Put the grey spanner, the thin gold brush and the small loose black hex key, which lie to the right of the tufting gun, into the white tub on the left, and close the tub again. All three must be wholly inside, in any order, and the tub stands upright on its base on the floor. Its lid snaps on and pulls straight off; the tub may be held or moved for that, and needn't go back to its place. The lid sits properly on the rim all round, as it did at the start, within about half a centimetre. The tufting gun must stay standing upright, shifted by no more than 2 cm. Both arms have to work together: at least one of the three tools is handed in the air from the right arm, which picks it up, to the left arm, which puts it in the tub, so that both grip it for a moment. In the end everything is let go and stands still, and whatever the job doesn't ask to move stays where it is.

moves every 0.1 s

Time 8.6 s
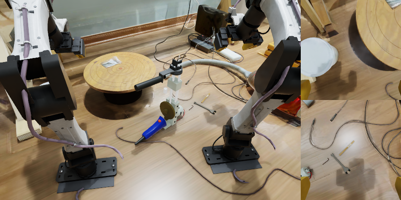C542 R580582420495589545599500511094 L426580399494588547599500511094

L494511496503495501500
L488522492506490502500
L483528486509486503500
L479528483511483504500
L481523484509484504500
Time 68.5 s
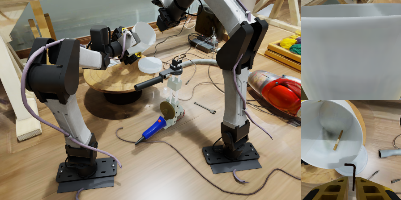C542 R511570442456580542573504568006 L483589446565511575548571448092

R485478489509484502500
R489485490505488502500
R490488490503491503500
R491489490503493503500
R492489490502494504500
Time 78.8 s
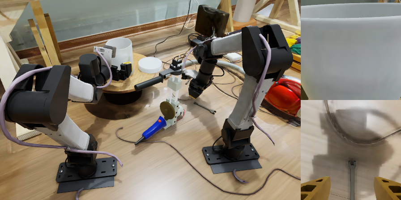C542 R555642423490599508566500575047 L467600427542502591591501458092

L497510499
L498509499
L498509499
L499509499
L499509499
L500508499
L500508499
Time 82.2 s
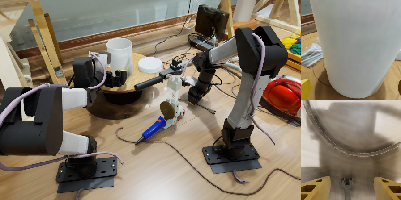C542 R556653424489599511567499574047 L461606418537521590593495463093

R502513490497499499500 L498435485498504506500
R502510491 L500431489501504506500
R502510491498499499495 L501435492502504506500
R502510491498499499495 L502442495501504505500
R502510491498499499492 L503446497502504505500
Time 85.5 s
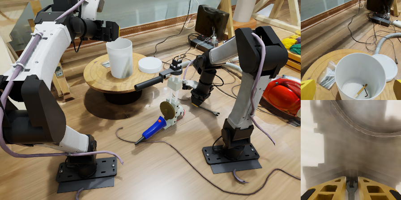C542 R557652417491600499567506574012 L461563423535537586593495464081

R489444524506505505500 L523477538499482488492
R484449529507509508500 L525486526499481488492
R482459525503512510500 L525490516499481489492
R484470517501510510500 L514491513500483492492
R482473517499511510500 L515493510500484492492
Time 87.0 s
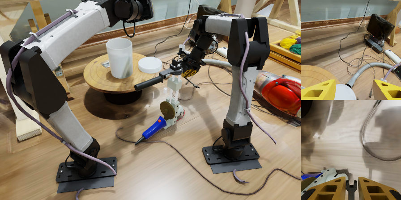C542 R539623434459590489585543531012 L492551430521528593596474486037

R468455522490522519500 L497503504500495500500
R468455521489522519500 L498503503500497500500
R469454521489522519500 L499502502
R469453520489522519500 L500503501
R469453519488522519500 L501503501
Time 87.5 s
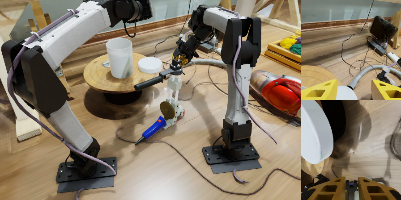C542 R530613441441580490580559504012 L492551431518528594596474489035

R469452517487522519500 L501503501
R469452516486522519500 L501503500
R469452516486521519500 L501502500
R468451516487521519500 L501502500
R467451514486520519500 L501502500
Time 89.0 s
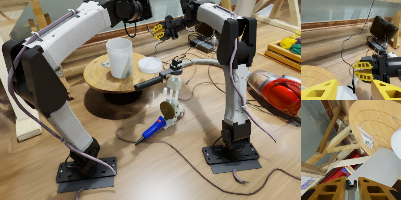C542 R505588459412545515525572435012 L492551431518528594596474489035

R494464492499504506500
R493464492500504506500
R493463493502504506500
R493463494502504506500
R496466492502503505500
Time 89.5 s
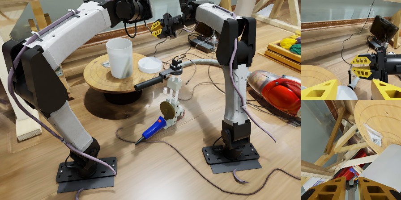C542 R503586460411542518519569430012 L492552431518528594596474489035

R498467491503502504500
R499468490505501503500
R499469490506501503500
R499468490507500503500
R499468489507500503500
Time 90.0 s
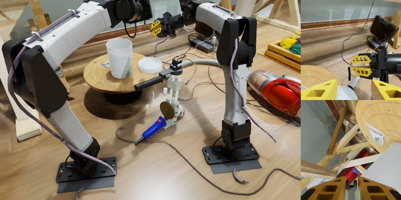C542 R502584459411541519516568429012 L492552431518528594596474489035

R499472490506500502500
R499481494504500502500
R499492499
R500499502
R500500502
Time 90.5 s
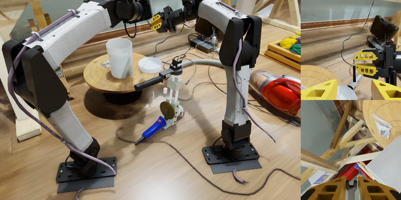C542 R502578457410538520515572432012 L492552431518528594596474489035

R500500502
R500500502
R500500502
R500500502
R500501502
R500502502
R500502502
R500502502
R500503502
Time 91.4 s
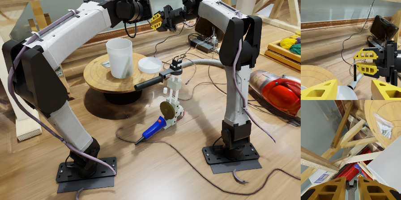C542 R502577457410538521515572433012 L492552431518528594596474489035

R500504501
R500504501
R500504501 L503504509500499500500
R500504501 L505507516
R500504501 L504508516499499501500
R500504501 L502507514
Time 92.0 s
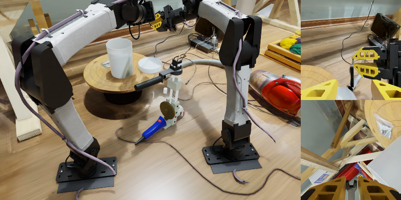C542 R502577457410538521515572433012 L494556435518530594596475490035

R500504501 L500501511
R500503501 L500499511
R500502500 L498500508
L497501508
L496500508
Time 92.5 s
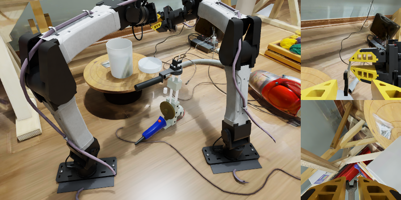C542 R502577458410538521515572432012 L496557438518529594596475489035

L496502509
L496504510
L496505510
L496504507
L495503505500499501495
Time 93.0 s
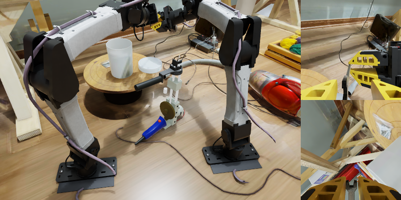C542 R502577458410538521515572432012 L497558441518528594596474489034

L495501503500499501495
L495500503500499501492
L494501503500499501492
L494500503500499501492
L495500502500499501495
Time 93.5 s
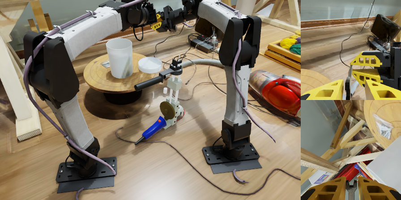C542 R502577458410538521515572432012 L496558441517528594596474490021

L498500501
hold
hold
hold
L499500500500500500495
L499499500500500500495
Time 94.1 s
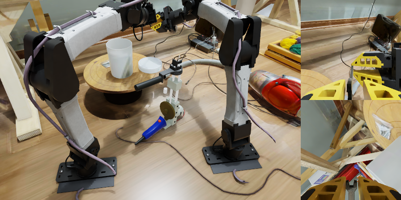C542 R502578458410538520515572432012 L496559441517528594596475490016

L499500500500500500492
L500499500500500500493
L500500500500500500495
L501499499500500500495
L502499499500501500495
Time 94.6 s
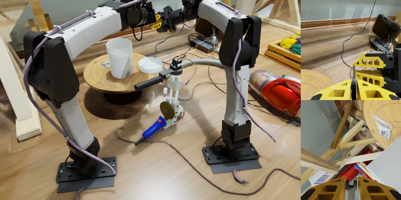C542 R502578458410538521515572432012 L495559442517529594596475491004

L502499499
L502499499
L502499499
L501499499500500500506
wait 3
R500500500500500500536
R500499500500500500536
R500499500500500500518 L500498500
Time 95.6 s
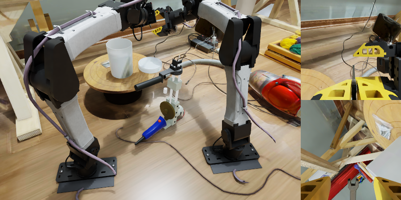C542 R502578458410538521515572432047 L495559442517529594596475491004

L500498501
L500498500
L500498500
R512495497 L500498500
R525491494 L500498500
R530499489507497502500 L500498500
R532505486515496505500 L500498500
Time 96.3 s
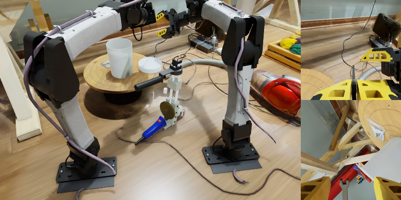C542 R508581457410538521515572432047 L495559442517529594596475491004

R526513480520493507505 L494497497498503502500
R521519476520491508505 L487496493496506504500
R515516479515492506500 L487494492496507504500
R515519479514492506500 L480489488496510506500
R515519480517492507500 L475484482495513507500
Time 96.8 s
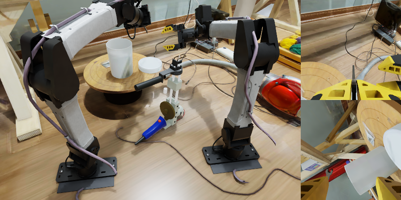C542 R515593453406526522512587452052 L490562440519541589597482487004

R514514481515493506500 L478481482498512506500
R515517481514493505500 L479476480499514506500
R516519480517492506500 L478479478497516507500
R514515482515493506500 L480482482497514506500
R515519481514493506505 L481481482498515506500
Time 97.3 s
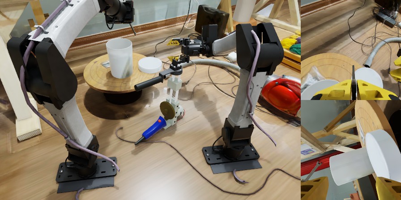C542 R521603449403514520508596473053 L479559435526552581596489476004

R515523481515492506505 L481484480496516508500
R514525483510493505500 L483488484497514507500
R512529485507494504500 L486491489497515507500
R510528487507494504500 L486498489494515508500
R510527488504494504500 L485498491495514507500
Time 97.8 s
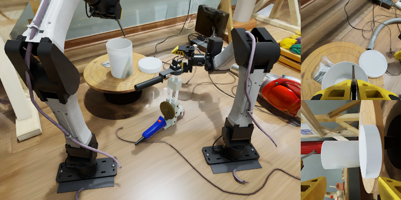C542 R525610445401503516503600498056 L469555428531563571593495464004

R508523491499496503500 L491496494498512505500
R502519493495497501500 L494495495499510504500
R496514496494498501500 L495497495499509503500
R494511498496499500500 L494498496499507503500
R494512499495499500500 L495499496499506502500
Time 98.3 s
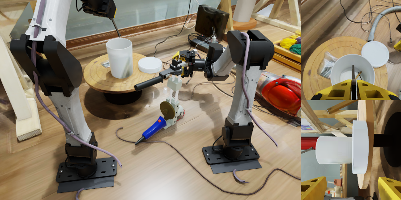C542 R526615444401501513501600499056 L466553427534567566589499455004

R493511499496499500500 L496499496499505502500
R491510499497500500500 L497500497499504501500
R490507500 L498500499499503500500
R491506500
R495506501
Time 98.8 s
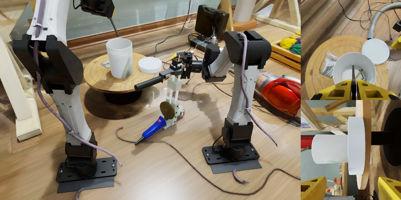C542 R522616443401501511501600498056 L465553426535567565588500452004

R497505502497501500500
R498504502 L500501498
R498504502
R498504502
R499503501
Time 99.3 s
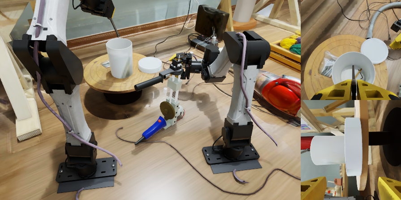C542 R522617443401501512501600496056 L465553426536568564587499451004

hold
hold
hold
hold
R491501499 L501511504496500502500
R483500499 L502522508493500504500
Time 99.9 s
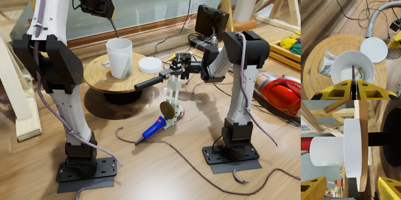C542 R520618443401501512501600496056 L465554426536569563587498451004

R480500500 L504533513489500506500
R483499503 L505540515486499509500
R489498506 L507545516484499510500
R492496507 L507542518486499511500
R494494507503502501500 L504531515491499510500
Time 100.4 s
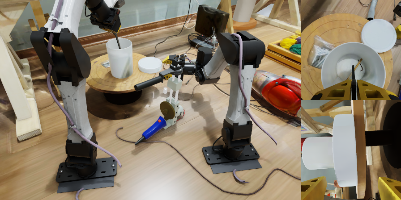C542 R515619442401502511501600493056 L467570431531583547587495451004

R494493507503501501500 L504529513492499509500
R493493506 L505531512491499509500
R495493506 L505530511492499508500
R497493506 L504528510494499507500
R499493506 L502522506497498506500
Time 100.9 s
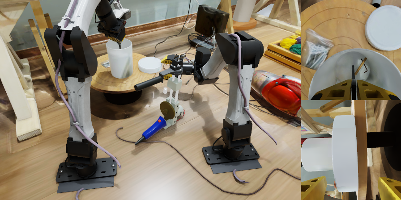C542 R513619442401502512501600494056 L469582436524590536587496451004

R499493506 L502522505497499505500
R499493505 L502516501497499504500
R499493505 L501507500499499503500
R500495503502500500495 L502504500500499503514
R500497502501500500495 L502504500500499503509
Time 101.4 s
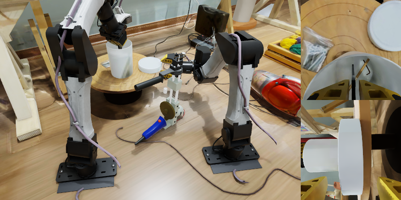C542 R512618443401501512501600495054 L469586437523591534587497451009

R500498501501500500492 L502504500
R500499501501500500492 L501503500
R500499500500500500492
R500500500500500500492
R500500500500500500492
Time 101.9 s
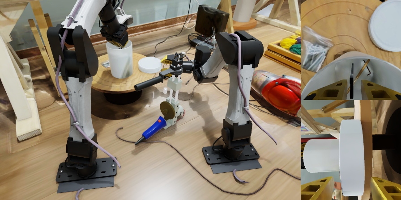C542 R512618444401501512501600496039 L470587437521592534587498451013

R500500500500500500492
R500500500500500500492
R500500500500500500492
R500500500500500500492
R500500500500500500492
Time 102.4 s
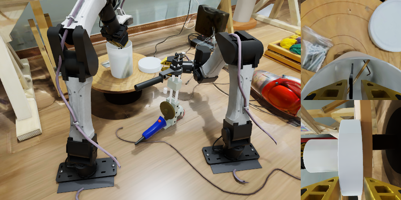C542 R512618444401501512501600496025 L470587437521592534587498451013

R500500500500500500492
R500500500500500500495
R500500500500500500495
R500500500500500500506
hold
L499486497503500499500
L497473494505500498500
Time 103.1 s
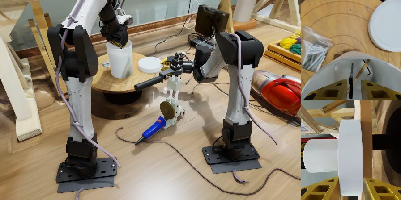C542 R512618444401501512501600496024 L470587437520592534587498451013

L494460487510500495500
L491453485515500493500
L490456481515500491500
L487470472513501491522
L487486469510502492522
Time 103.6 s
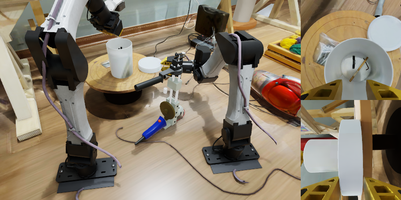C542 R512618444401501512501600496024 L465571429525582551589502454029

L488495469507503493511
L491497474506504493500
L495498482505504494500
L497499485504504495512
L498499488503504496512
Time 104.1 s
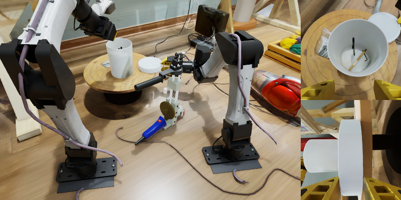C542 R512618444401501512501600496024 L460570420529576558589501454041

L497498489503504496506
L498497492503503496500
L499498492503503497500
L499498493503503497500
L498498493503503497500
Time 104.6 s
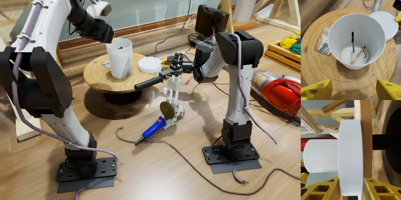C542 R512618444401501512501600496024 L458570415531573561589501454046

L498498494503503497500
L501498496502503497500
L502499499501503498500
L502499501500503498500
L502499501500503498500
L502499501500503498500
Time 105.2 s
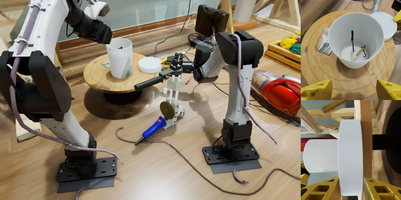C542 R512618444401501512501600496024 L458570414532572562588500453046

L501499501500503498500
hold
hold
L501501501
L501501502
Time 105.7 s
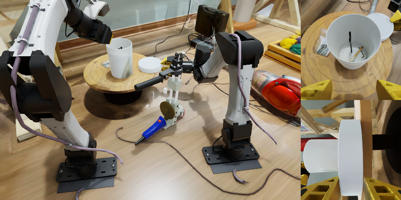C542 R512618444401501512501600496024 L458570414535571561587499451046

hold
hold
hold
L499498500
L499498500
